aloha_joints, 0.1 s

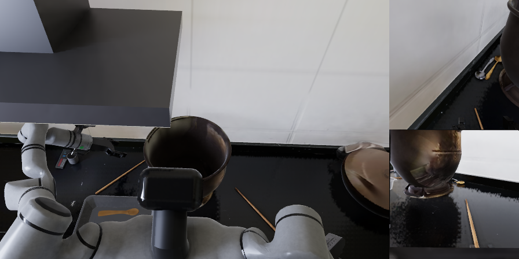R joints -19 101 -57 -44 -77 -90 54, 213 -361 22, 72 52 -46, 59 -81 1, 22. L joints -40 -92 54 43 117 87 -107, 489 256 128, 43 -58 -70, -80 -59 0, 66. Camera -202 -34 930, 71 -1 -70, 2 -100 3
[-0.692, -1.610, 0.940, 0.758, 2.046, 1.511, -1.867, 1.00, -0.332, 1.767, -1.002, -0.766, -1.346, -1.564, 0.945, 0.34]

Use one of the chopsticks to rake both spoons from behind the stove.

[-0.692, -1.610, 0.940, 0.758, 2.046, 1.511, -1.867, 1.00, -0.323, 1.779, -1.007, -0.773, -1.352, -1.550, 0.949, 0.33]
